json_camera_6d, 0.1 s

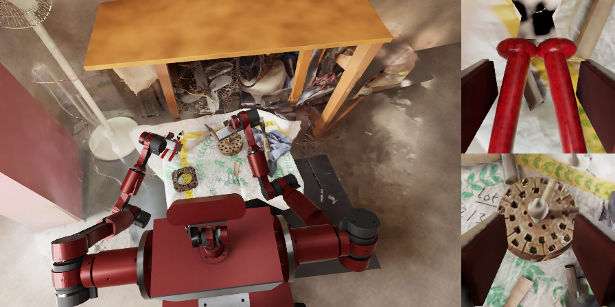R -6 -101 1324, -8 8 99, 88 -47 11, 43. L -298 -51 1405, 24 5 97, 91 34 -24, 51. Camera 1256, -3 -51 -86
{"right": {"position": [-0.006, -0.101, 1.324], "rotation": [-0.473, -0.880, 0.029, 0.877, -0.468, 0.111], "gripper": 0.043}, "left": {"position": [-0.298, -0.051, 1.405], "rotation": [0.343, -0.939, -0.039, 0.909, 0.342, -0.237], "gripper": 0.051}}

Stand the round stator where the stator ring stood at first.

{"right": {"position": [-0.008, -0.099, 1.362], "rotation": [-0.468, -0.883, 0.031, 0.880, -0.463, 0.104], "gripper": 0.042}, "left": {"position": [-0.298, -0.051, 1.405], "rotation": [0.343, -0.939, -0.038, 0.909, 0.342, -0.237], "gripper": 0.010}}
